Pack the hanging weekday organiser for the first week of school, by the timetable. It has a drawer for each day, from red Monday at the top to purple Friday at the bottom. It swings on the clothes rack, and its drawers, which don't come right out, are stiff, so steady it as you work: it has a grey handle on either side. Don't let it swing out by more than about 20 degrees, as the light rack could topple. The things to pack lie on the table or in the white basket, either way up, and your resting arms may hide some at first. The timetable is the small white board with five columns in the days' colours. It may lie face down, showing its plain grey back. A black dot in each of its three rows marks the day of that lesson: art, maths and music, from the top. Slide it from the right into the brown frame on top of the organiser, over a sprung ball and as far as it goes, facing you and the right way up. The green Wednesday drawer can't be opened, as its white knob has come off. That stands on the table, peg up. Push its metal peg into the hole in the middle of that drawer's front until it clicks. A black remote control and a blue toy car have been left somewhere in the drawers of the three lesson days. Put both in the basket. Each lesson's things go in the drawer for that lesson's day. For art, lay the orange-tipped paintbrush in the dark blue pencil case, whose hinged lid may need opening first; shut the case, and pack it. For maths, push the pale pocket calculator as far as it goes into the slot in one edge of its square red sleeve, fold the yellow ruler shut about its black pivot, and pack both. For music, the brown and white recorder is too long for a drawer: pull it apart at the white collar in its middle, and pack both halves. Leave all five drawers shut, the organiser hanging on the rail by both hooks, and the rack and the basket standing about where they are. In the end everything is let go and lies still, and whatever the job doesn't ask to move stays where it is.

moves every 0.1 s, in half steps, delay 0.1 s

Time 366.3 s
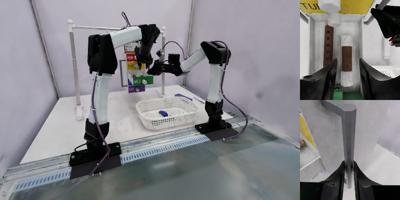C524 R495559501411500546546500589012 L488542467481559579595491530036

L518508421516494500500
L517482418529492491500
L515454429544486482500
L513454438545484481500
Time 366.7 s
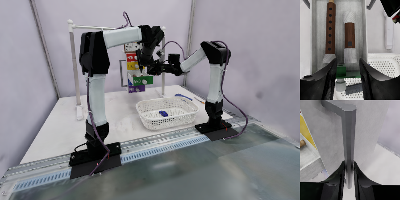C524 R495559501411500546546500589012 L491545451482555581595489528036

L516466438545484481500
L517480436545482481500
L513488448540482484500
L508512460541482480500
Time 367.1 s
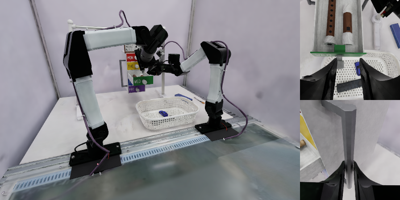C524 R495559501411500546546500589012 L494543438485542590593476527036

L499532473543480477500
L496542481538482480500
L504532493534486479500
L509518505529488478500
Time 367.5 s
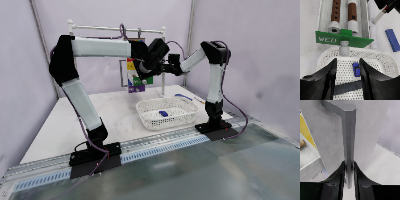C524 R495559501411500546546500589012 L493551432483530594590465527036

L506522508525488482500
L508520506520490486500
L509514505518492489500
L509512505515494492500
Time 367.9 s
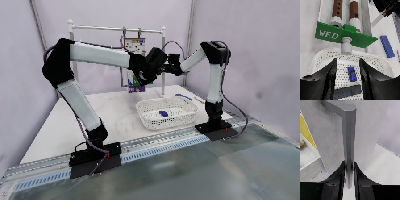C524 R495559501411500546546500589012 L492556433482524596586456527036

L505510504514496493500
L504510501512496495500
L504510501510496498500
L504510501510496501500
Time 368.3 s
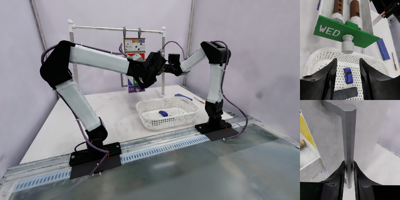C524 R495559501411500546546500589012 L492558433482520596582449526036

L504510501507496504500
L503508500505498507500
L503500500505498507500
L501500498504498508500
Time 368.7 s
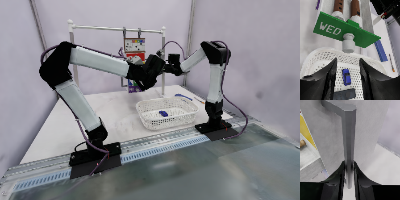C524 R495559501411500546546500589012 L493559433482518597581447525036

L501504498502498510500
L501504498499498510500
L501506498499498510500
L500508500499498507500
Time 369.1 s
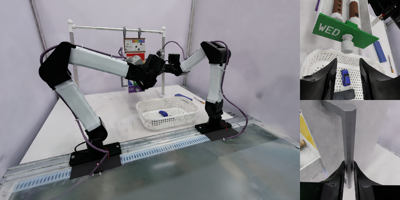C524 R495559501411500546546500589012 L493558433482517597581447525036

L502508501499498507500
L502506501
hold
hold
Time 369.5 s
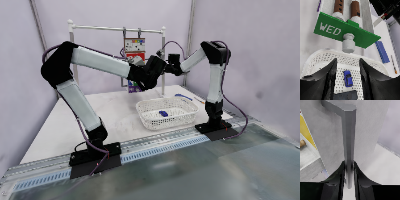C524 R495559501411500546546500589012 L493560433480517597583450525036

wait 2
L499498510
L498500521498502499500
L494500532
L495500540
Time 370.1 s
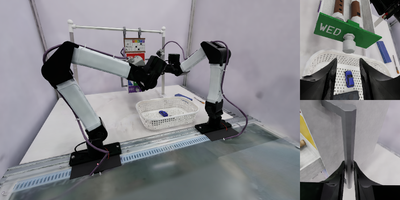C524 R495559501411500546546500589012 L492559435479516596583451526036

L496504541500506494500
L500508540498508496500
L505510528500508497500
L511508518500508497500
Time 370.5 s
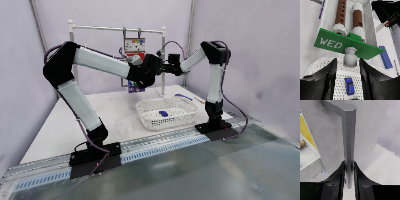C524 R495559501411500546546500589012 L489558440478516596583451527036

L514508509498508496500
L510510506498508496500
L509510505498506496464
L506508505498506496464
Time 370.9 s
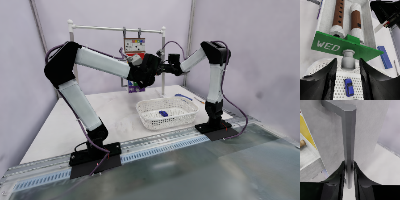C524 R495559501411500546546500589012 L490559441480517597583451526024

L505508504500504497476
L505508504500504497478
L503506503500504497478
L503504503498504499478
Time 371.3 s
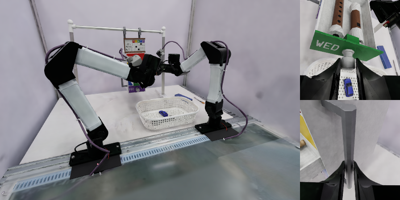C524 R495559502411500546546499589012 L490559441480516597583450525023

L504504501
L503502500
R495502490496496502490 L500502513
R493504484494492500490 L495502525
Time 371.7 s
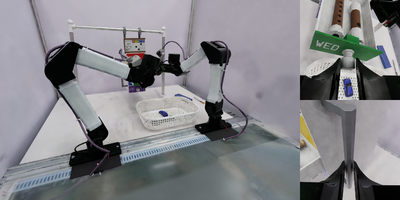C524 R495559502412500547547499588012 L490559442481517597583450525023

R490508478494490500490 L486500551
R486510470492486501490 L478498573
R485510469492486501490 L475496589
R485510469492486501490 L475496594
